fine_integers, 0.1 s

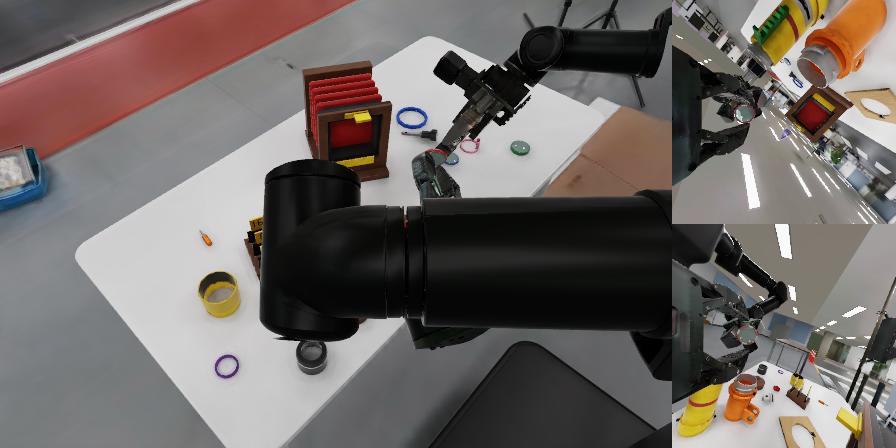R 389 -19 230, -10 99 -1, 34 3 -94, 57. L 384 -2 227, 71 -70 -1, 49 49 73, 40. Camera 73 535 789, 45 -44 -77, -70 -71 0
38897,-1920,22983,-15403,-3543,-1968,5661,38412,-245,22663,11260,11065,277,3969

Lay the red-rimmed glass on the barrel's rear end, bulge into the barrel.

38923,-1776,23044,-15378,-3549,-1994,5226,38394,-265,22648,11257,11070,265,0
